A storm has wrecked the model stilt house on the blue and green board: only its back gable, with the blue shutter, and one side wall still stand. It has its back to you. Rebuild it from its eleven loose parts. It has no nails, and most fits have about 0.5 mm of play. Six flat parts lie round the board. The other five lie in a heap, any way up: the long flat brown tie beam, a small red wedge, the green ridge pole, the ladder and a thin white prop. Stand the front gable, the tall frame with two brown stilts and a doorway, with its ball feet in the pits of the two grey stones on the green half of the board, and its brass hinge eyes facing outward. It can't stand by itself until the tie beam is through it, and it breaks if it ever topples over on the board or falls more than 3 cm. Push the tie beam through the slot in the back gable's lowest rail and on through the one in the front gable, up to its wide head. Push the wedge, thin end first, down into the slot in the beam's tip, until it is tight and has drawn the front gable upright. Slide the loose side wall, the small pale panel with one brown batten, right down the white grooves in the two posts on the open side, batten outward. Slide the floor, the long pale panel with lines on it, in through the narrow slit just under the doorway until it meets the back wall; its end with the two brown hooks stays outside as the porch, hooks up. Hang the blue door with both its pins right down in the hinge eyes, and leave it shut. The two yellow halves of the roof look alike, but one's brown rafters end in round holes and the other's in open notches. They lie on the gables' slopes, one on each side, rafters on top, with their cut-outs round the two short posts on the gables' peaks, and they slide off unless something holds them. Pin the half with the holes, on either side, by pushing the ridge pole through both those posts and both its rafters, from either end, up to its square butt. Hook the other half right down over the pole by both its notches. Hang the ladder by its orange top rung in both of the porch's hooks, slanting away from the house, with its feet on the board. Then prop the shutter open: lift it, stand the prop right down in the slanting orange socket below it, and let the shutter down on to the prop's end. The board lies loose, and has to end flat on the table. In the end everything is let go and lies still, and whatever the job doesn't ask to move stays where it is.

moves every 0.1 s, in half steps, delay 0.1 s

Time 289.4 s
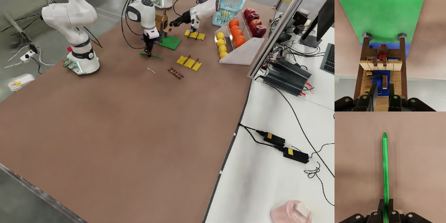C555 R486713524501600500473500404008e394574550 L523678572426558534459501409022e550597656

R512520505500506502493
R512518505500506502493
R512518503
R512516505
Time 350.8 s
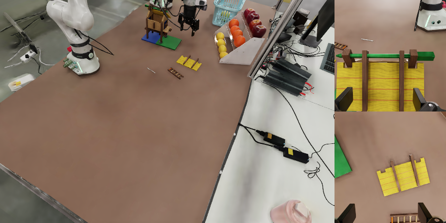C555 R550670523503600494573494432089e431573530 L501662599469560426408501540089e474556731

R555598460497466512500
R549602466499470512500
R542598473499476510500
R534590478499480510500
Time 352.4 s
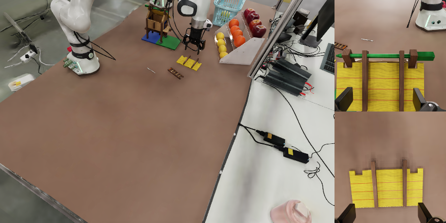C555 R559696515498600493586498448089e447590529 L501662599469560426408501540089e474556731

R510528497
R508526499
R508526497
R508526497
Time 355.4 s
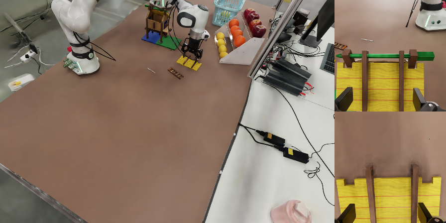C555 R558713515494600495586502449089e451599530 L501662599469560426408501540089e474556731

R518526499498498494500
R520526499498498494500
R520522499498498494500
R520520497498498494500
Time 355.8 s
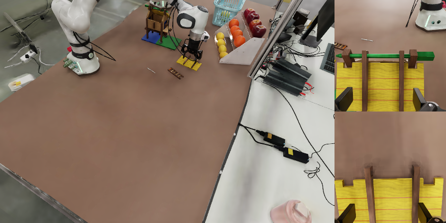C555 R558714515494600495586502449089e452600530 L501662599469560426408501540089e474556731

R520518497496498494500
R518516497496498494500
R518516499496498494500
R518516499496498494500
R514516499
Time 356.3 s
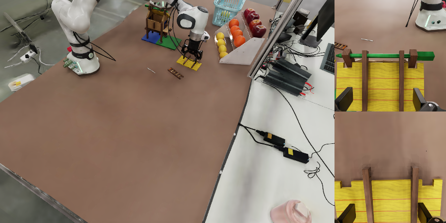C555 R559715515496600495586501449089e452601530 L501662599469560426408501540089e474556731

R510512499
R506506498
hold
R502496500
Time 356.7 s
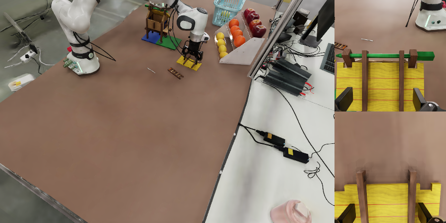C555 R561717515497600493586499450089e453602531 L501662599469560426408501540089e474556731

R500494500
R498496502
R496498502
R496498502
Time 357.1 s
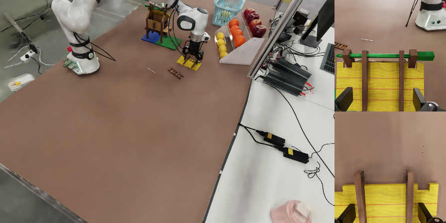C555 R561717515497600493586499450089e453602530 L501662599469560426408501540089e474556731

R496498502
R496498502
R496498502
R496498502
R496498502502502502473
R496498502502502502473
R496498502502502502476
R496498500500502500486
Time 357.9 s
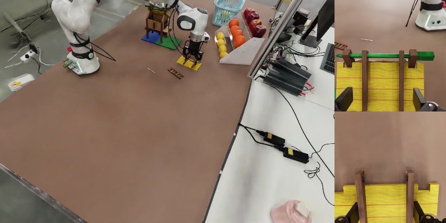C555 R561717515497600494586499450075e453602530 L501662599469560426408501540089e474556731

R496502498500502500488
R496502498500502500488
R496502498500502500488
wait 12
R496472504
R492444505502498500490
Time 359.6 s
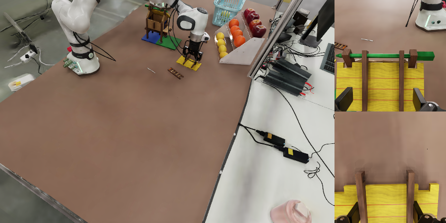C555 R560717515497600494586500448074e452600530 L501662599469560426408501540089e474556731

R479404516508496497490
R466368524515494493490
R447348534521492492490
R431342539525490490490
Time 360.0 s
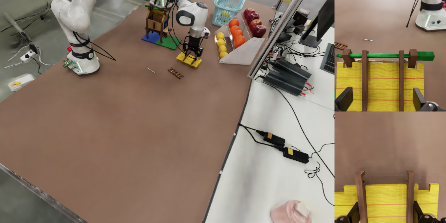C555 R559704518500600499585499448074e447591530 L501662599469560426408501540089e474556731

R417350544529490488490
R410358545529490488490
R404366549529488486490
R402370551529488486490
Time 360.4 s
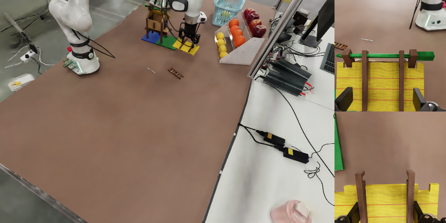C555 R549683524506599512586501449074e433573526 L501662599469560426408501540089e474556731

R411392543525488488490
R421410534519490489490
R434426525515490491490
R442432520513492491490
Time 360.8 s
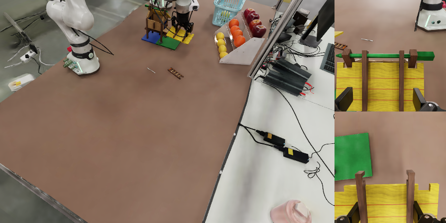C555 R537669531510597523588503452074e420559518 L501662599469560426408501540089e474556731

R448434520513492491490
R450434522513494491490e440450391
R450434524515496491490
R450434528515496491490
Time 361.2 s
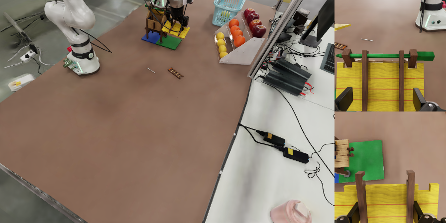C555 R531662534513595528589502454074e412553507 L501662599469560426408501540089e474556731

R447436532517496491490
R445436534521496492490
R445434534523496492490
R447432532521496492490
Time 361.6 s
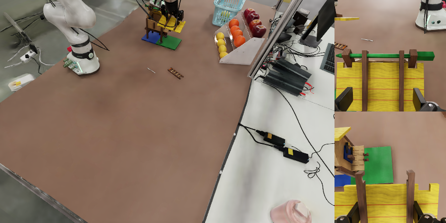C555 R522655540515593534590502455074e406549483 L501662599469560426408501540089e474556731

R445432532519498489490
R443436532517498487490
R439440532517498487490e447520398
R459456517511500489490e461518425
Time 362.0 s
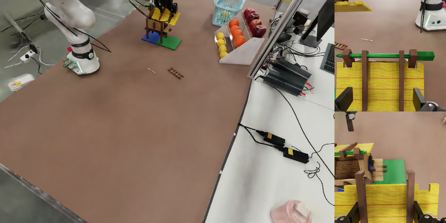C555 R512646547518588543590503457074e400550467 L501662599469560426408501540089e474556731

R456464519511500489490
R452470525511500489490
R443472534511500489490
R458480521507500490490
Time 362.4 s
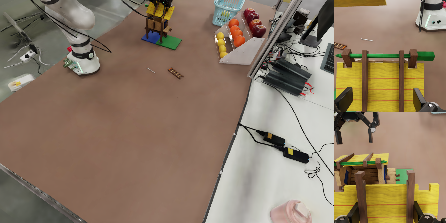C555 R504642553520585549591503458074e395552458 L501662599469560426408501540089e474556731

R462496525509500491490
R466512530509502489490
R461524541511502489490
R468546548507500490490
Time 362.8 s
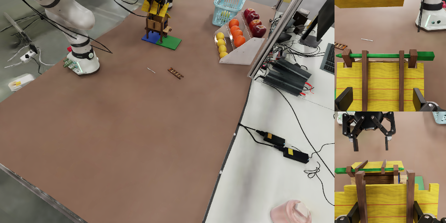C555 R495642560524580555591501459074e393554454 L501662599469560426408501540089e474556731

R480562551502500494490
R494570550
R514554533
R528552524
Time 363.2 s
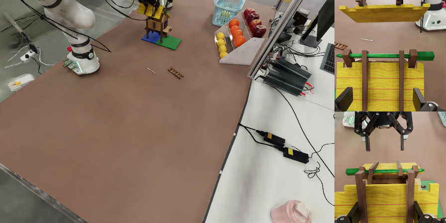C555 R488649567524578558592502460074e396554455 L501662599469560426408501540089e474556731

R537548519494502496490
R539548517494502496490
R539538513494500494490e549494542
R541530511494498494490e543496539
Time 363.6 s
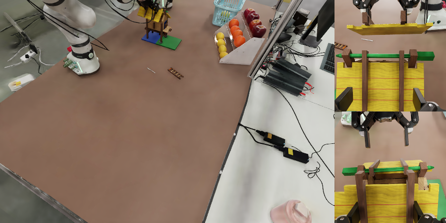C555 R488656570524578558591503458074e402553459 L501662599469560426408501540089e474556731

R543522511494498494490
R544512505495498492490
R544508507493498491490
R544508507493498491490
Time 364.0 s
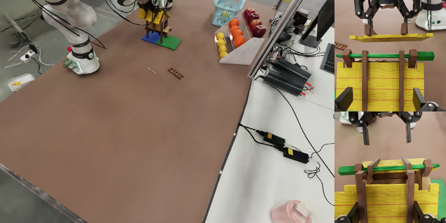C555 R488660573523578559591504458074e408554461 L501662599469560426408501540089e474556731

R544508505493498491490
R546510507493498491490
R546510507493498491490
R546510505493498491490
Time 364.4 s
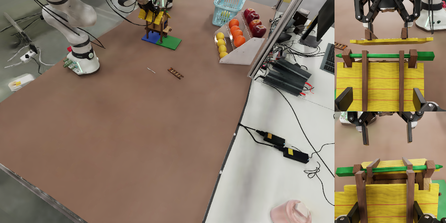C555 R489662574523578559591504458074e410554463 L501662599469560426408501540089e474556731

R546508505493498491490
R544504501493500491490
R542500499493500489490
R540498497493498489490
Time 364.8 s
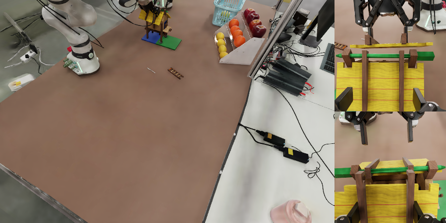C555 R489663575523578559591505458074e412554464 L501662599469560426408501540089e474556731

R540498497493498491490
R538498495493498491490
R538496495493498491490
R534498497494498494490
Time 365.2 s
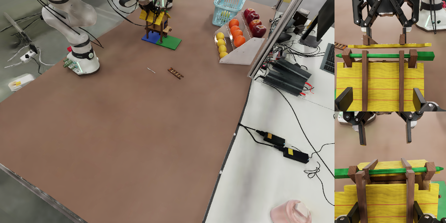C555 R491663575524578558591503459074e412554465 L501662599469560426408501540089e474556731

R522500500494500496490
R510502501
hold
hold
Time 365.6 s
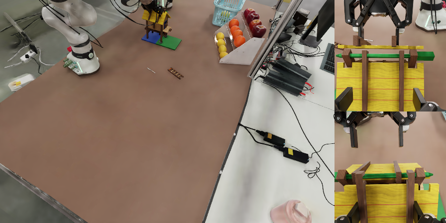C555 R495663575526578556591499459074e412553468 L501662599469560426408501540089e474556731

R496500498
R494498500
R494498500
R494498500
R494498500
R494498500
R494498500
R496498500
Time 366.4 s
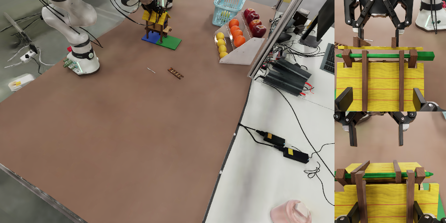C555 R495663575526579556591499459074e412552469 L501662599469560426408501540089e474556731

hold
hold
hold
hold
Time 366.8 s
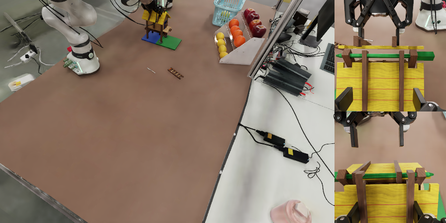C555 R495663575526579556591499459074e412553469 L501662599469560426408501540089e474556731

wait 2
R498506500
R500510502
R502512504
R504512506
R505512508
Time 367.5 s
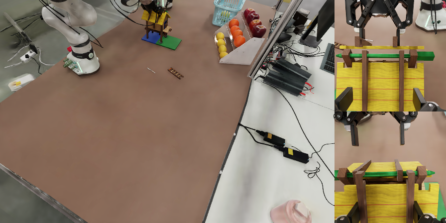C555 R494664575525579556591500459074e412553468 L501662599469560426408501540089e474556731

R507510509
R509508509
R511506509
R513504511
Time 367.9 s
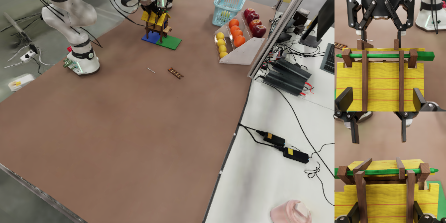C555 R493665575524579556591501459074e413553469 L501662599469560426408501540089e474556731

R515502511
R517502511
R517500511502500494490
R519500511502500494490
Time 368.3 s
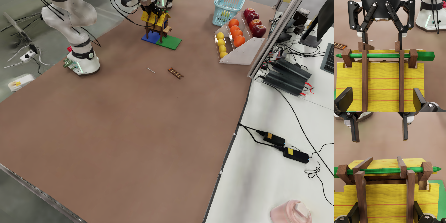C555 R493666575523580556591502459074e414553469 L501662599469560426408501540089e474556731

R519500511502500494490
R519498511502500494490
R517496511503500492490
R517496509500500494490
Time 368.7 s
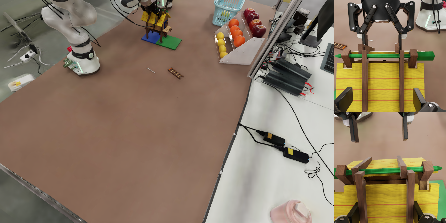C555 R493667576523579556591502459074e415553469 L501662599469560426408501540089e474556731

R516496507500500494490
R516496507500500494490
R516496505500498494490
R512498505
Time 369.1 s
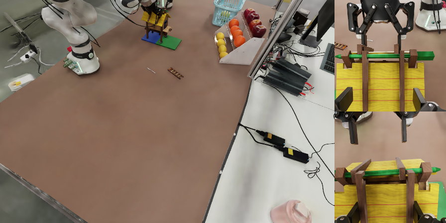C555 R494666576524579557591502459074e416554470 L501662599469560426408501540089e474556731

R508500503
hold
hold
hold
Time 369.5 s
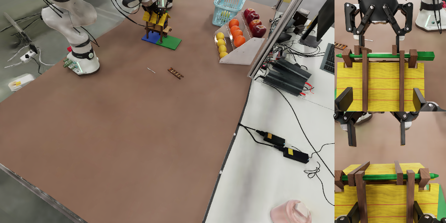C555 R496666577525578557591500459074e417554470 L501662599469560426408501540089e474556731

hold
R500504500
R500506502
R502508504
R502508504
R504508504
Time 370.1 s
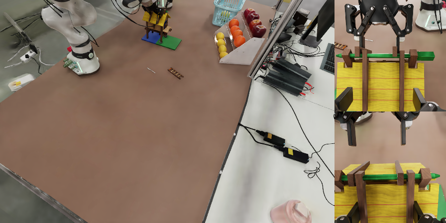C555 R496667577525578557591500459074e417554471 L501662599469560426408501540089e474556731

R504508506
R502506504
R502504502
hold
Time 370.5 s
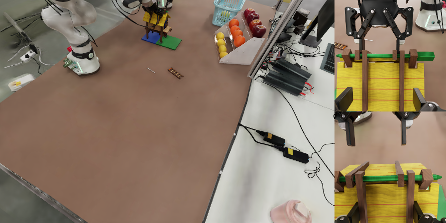C555 R496668578525578557591500459074e418554472 L501662599469560426408501540089e474556731

hold
hold
hold
R500500500500500500515
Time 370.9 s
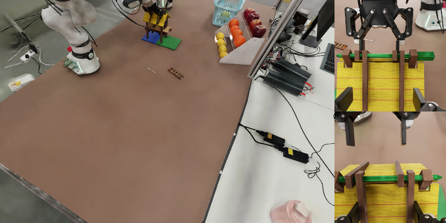C555 R496668578525578557591500459074e418554472 L501662599469560426408501540089e474556731

R498500500500500500515
R496494496500500500515
R495490492500500500507
R491478483
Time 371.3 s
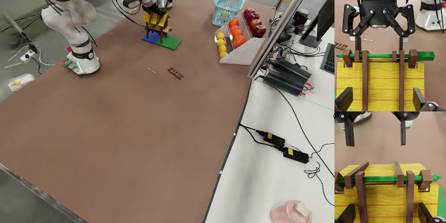C555 R496668578525578557591500459089e418554472 L501662599469560426408501540089e474556731

R488470475
R480468466
R475472462
R474482470498500506500
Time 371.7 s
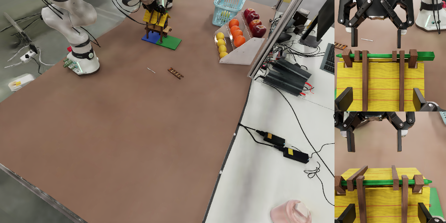C555 R497662576528578557591498459089e414553470 L501662599469560426408501540089e474556731

R475492480500500506500
R477498488500500506500
R477502492499498508500
R479500492500498506500
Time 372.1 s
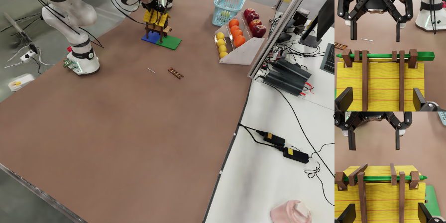C555 R496661574528578556591497459089e411552468 L501662599469560426408501540089e474556731

R481500493502500506500
R484498493
R488498495
R492498499
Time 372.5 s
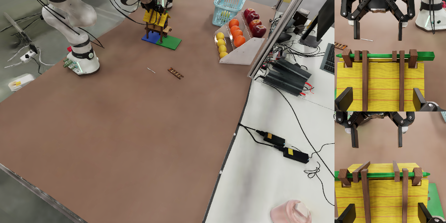C555 R495661573526578556591499459089e410552467 L501662599469560426408501540089e474556731

hold
hold
hold
hold
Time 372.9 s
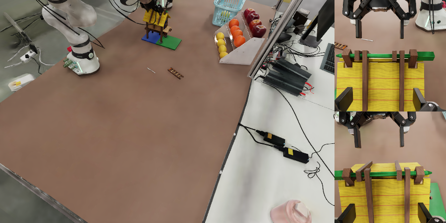C555 R494661573525578557591500459089e409553465 L501662599469560426408501540089e474557731

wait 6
R508492479494498498500 L517486509
R511482455490494495500 L533472518
R519488433481490489500 L559482518504502498500
R526496422477486486500 L575496516506504498500
R525506428475484484500 L577510510506504500500
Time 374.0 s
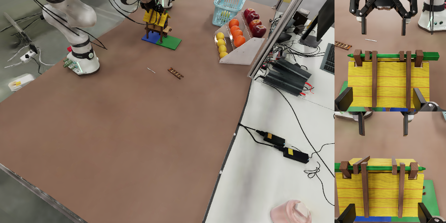C555 R495659567526581552593494463089e405552465 L508659601470560426408502539089e475556732

R525516432473482484463 L586524502506504500500
R527520434471478484463 L589536495508504501500
R527522436471478484466 L585540490506506500500
R531522434471476484476 L586544482506508500500
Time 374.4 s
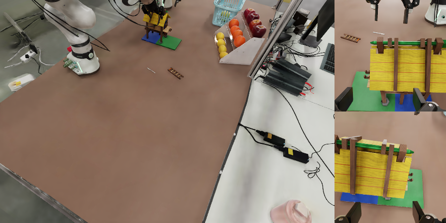C555 R498662558527585545594485470071e402551465 L520662603472563428407501537089e477555727

R535522432469474484486 L586546476504510502500e638454404
R537518439471476484500 L578546476504510502500e643458412
R541520431467474484500 L566554475502508502500
R546524423463470483500 L558564476500506500500
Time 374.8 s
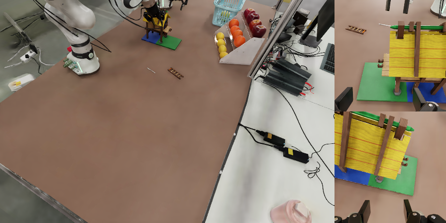C555 R501667549529589536596476483052e401550468 L531667602471566430408500538089e488550717

R539516441469476488500 L540554479498506500500
R541518437469474488500 L524540480498506500500
R545522431465472487500 L515522481498506500500
R538516443471476490500 L511512483498506498500
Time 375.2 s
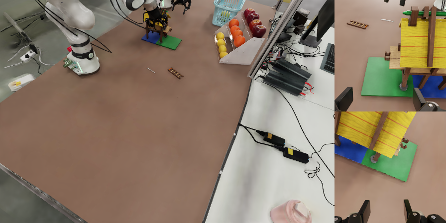C555 R504671539530592525595469498052e401549472 L535674602469565431408498539089e501548710

R543520435469474490500 L511508485498504496500
R545522429465472491500 L513506489498504494500
R541516441473476492500 L511506491
R545518435468474494500 L506506494
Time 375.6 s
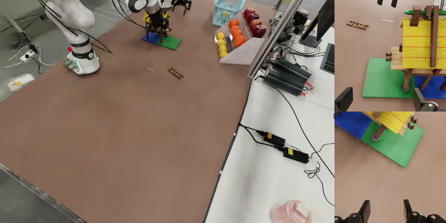C555 R508676530531594514593467514052e402548478 L536674600469565431408499540089e504547709

R547522429464472493500 L504504496
R543516441472476494500
R545520435468474496500
R549522429464470495500
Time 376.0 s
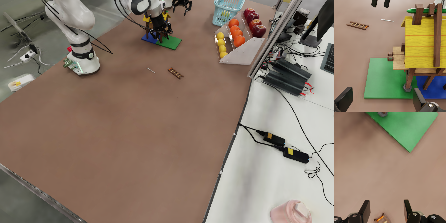C555 R511680522532595504591469528052e405548484 L537675599469565431409500541089e507547708

R544514443472476496500
R542512451474478496500
R539510457478480496500
R539510457478480496500
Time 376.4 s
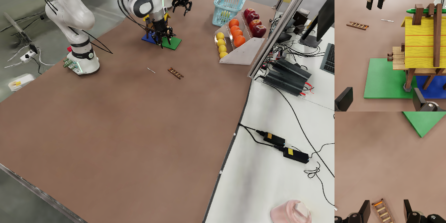C555 R515684513531595494587474541052e408549491 L537675599469565431409500541089e507547708

R541510455478480498500
R548518443472474498500e528522588
R553526432466470499500e536530603
R550520446472476498500
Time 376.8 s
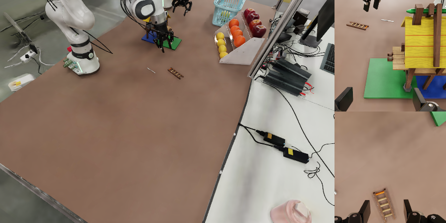C555 R517688506530594485583482552052e411551499 L537675599469565431409500541089e507547708

R550520452472476498500
R549520456474478498500
R547518457476478500500
R543514467482482499500
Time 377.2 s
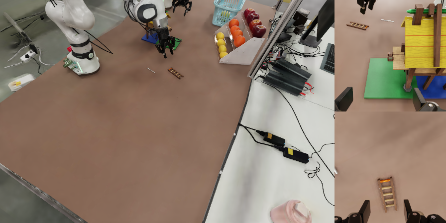C555 R521693497530592473577494563052e416555511 L537675599469565431409500541089e507547708

R540514475488486497500
R537512485494488498500 L498502504
R535512489498490496500 L498502504
R533508490500492496500 L498502504
